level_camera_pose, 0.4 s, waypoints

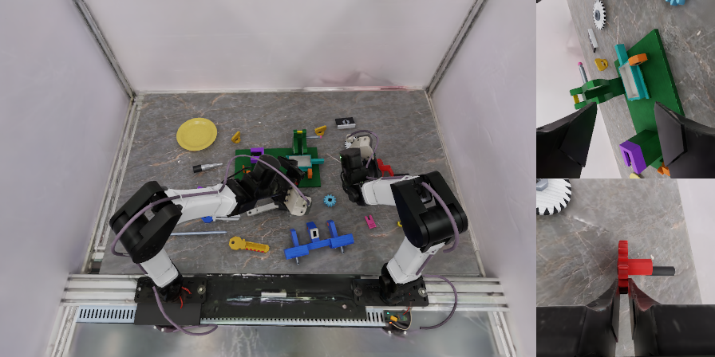R 322 919 519, 55 47 69, 79 -56 -25, 10. L 44 853 481, 72 54 44, -29 81 -51, 70. Camera 962, -3 88 48, 100 3 0
R580730380555547569579444475010 L511713370572554544471581449070

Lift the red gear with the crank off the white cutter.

R581731380559541569577445467000 L511713370572554544471580448070
